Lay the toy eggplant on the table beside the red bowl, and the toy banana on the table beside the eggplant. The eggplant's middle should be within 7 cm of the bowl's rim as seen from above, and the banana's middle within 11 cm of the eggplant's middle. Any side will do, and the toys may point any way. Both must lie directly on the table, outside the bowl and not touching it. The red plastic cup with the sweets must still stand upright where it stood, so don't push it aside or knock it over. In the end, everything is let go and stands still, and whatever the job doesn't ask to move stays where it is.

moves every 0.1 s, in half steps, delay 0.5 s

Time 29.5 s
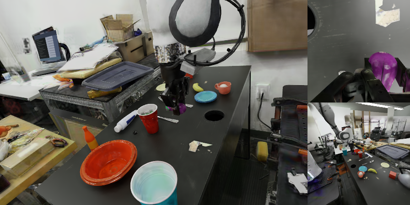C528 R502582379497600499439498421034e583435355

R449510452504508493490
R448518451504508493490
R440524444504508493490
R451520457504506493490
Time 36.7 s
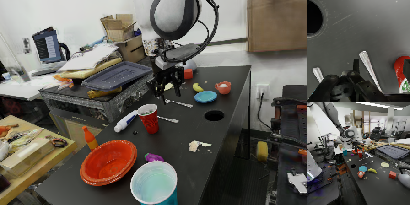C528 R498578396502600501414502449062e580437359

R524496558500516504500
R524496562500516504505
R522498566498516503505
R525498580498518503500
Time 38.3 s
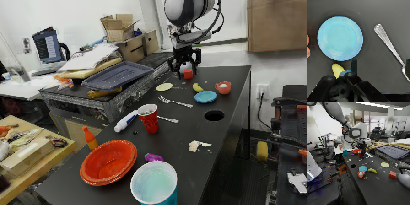C528 R519577437501600501403501477067e584439369

R517518570497512501500
R512524563497510501500
R504528549499510502500
R499530541499508502500
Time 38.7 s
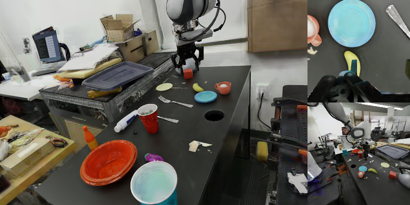C528 R524577447501600501401501483067e584440373

R499528537499508502500
R499524534499506502500
R498522531499506502500
R497520529
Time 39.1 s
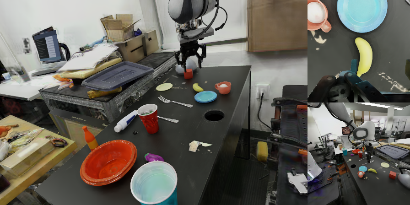C528 R529578456501600500401501489067e583443377

R496518528
R497518526498504503500
R496518523
R494514518
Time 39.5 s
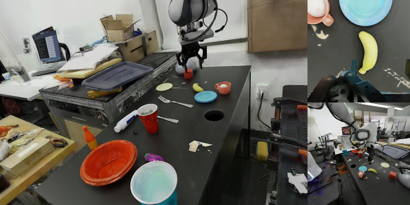C528 R530581460501600500400501491067e582445380

R493512512
R491510508
R489510507
R490510506
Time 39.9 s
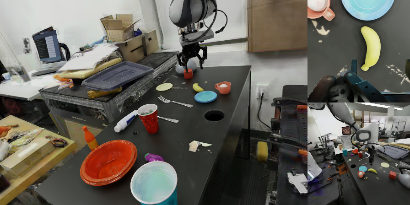C528 R531582463501600500400501492067e581447382

R492508507
R495506504
R496504502
hold
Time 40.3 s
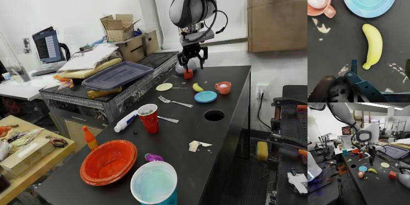C528 R532583464501600500400501493067e581447383

hold
hold
hold
hold
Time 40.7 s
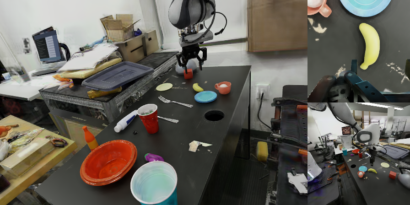C528 R530584465500600499400500494067e580448383

hold
hold
hold
hold
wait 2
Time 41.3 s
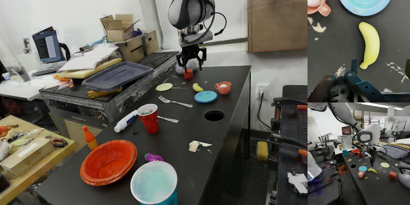C528 R530584465500600499400500494067e580449384

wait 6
R503526499
R503554499
R502578501
R499588506
R495586509
R491564511
R489552515
R487542518
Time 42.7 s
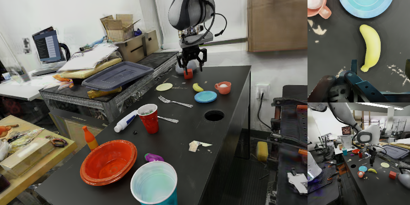C528 R531586464500600498400500494067e579450384

R487538518504498505500
R487536518
R487536518
R487534518
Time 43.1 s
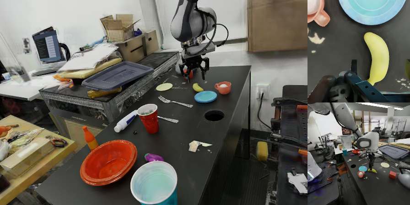C528 R532597463502600498400502494067e576454387

R487534518
R487532518
R486530515
R486524515
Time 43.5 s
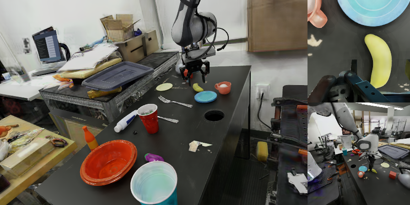C528 R532601463502600498400501494067e575457388

R486518515
R488514516
R488512516
R490512513502500504460
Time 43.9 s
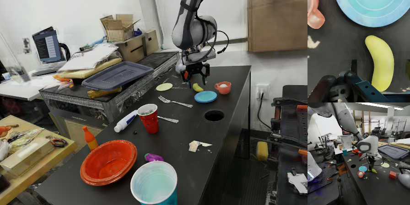C528 R532604463502600498400502494067e574458389

R494510510502500501460
R495506504500500500460
R497502501500498500460
R498498499500500500460
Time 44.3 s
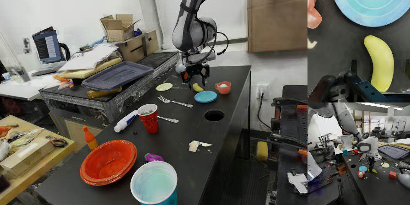C528 R532605464501600499400501493067e573460390

R501498498500500500467
R503498499500500500474
R503498499500500500474
R504498498500500500474
